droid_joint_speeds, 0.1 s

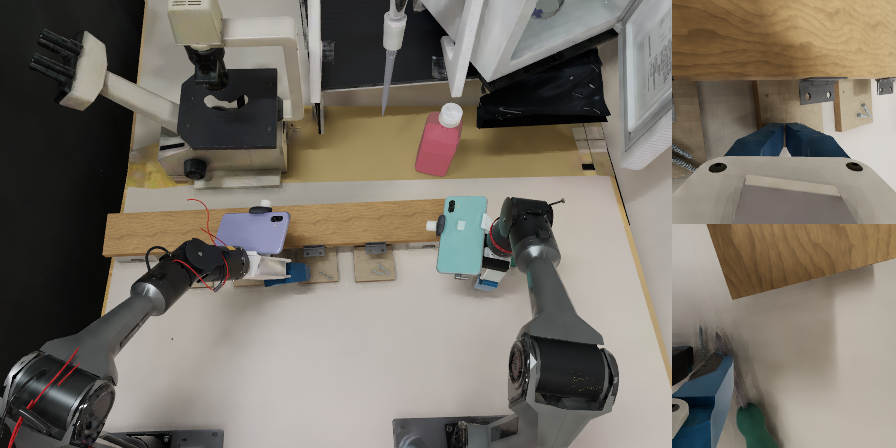R joints -10 99 -65 0 59 51, 307 -360 12, 5 -2 -100, 97 -24 5, 15. L joints -22 100 -55 -55 31 156, 320 4 26, 24 -59 -77, -8 -80 59, 1. Camera 31 -43 973, 38 -2 -92, -4 -100 1

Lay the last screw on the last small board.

[0.17, 0.01, -0.02, -0.01, 0.00, 0.18, 0.87, 0.01, 0.00, 0.00, 0.00, 0.00, 0.00, 0.98]
